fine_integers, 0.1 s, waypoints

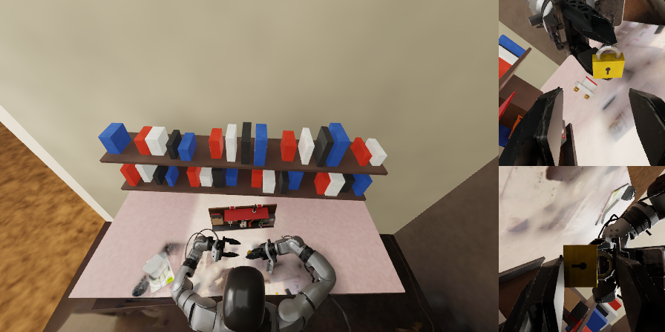R 236 -2 127, -8 86 -50, -60 36 71, 37. L 257 54 134, -6 -100 -6, -67 9 -73, 49. Camera -69 12 1021, 70 1 -72, 4 -100 3
23599,-224,12722,-8614,23746,14100,3746,25656,5366,13368,6537,-18456,17005,4891

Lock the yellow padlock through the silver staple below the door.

24099,-606,13752,-9693,22814,14101,2662,25690,5362,13403,6594,-18414,17031,4984
